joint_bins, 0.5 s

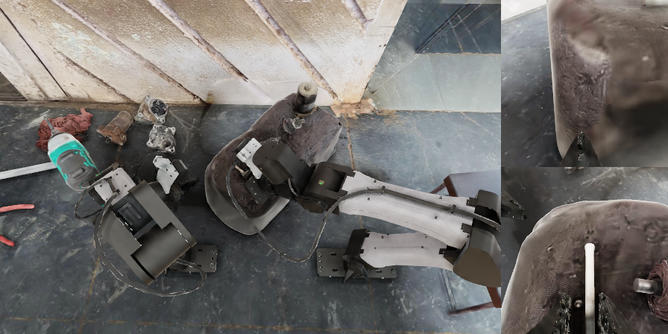R joints 64 64 45 -24 10 8, 170 55 177, 47 57 -67, 78 -62 1, 20. L joints 45 68 27 -69 65 107, 176 190 118, 53 -75 -40, -79 -61 7, 0. Camera -164 30 842, 47 2 -88, 3 -100 -1

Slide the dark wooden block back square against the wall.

195 103 102 121 226 220 0 128 128 128 128 128 126 0
